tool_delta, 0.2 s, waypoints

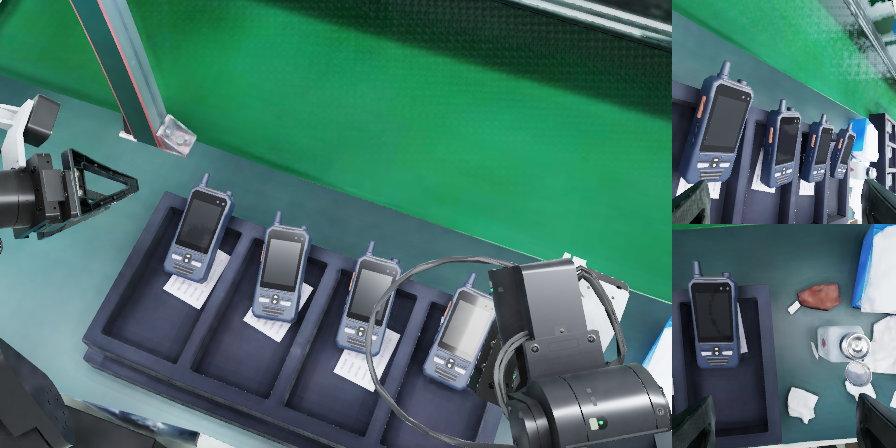R 191 688 166, 23 91 36, 90 -6 -43, 70. L -240 719 362, 76 55 33, 62 -78 -13, 74. Camera 949, 0 91 41, 100 0 0

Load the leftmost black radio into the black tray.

R499561476508504492501 L500500500500500500501
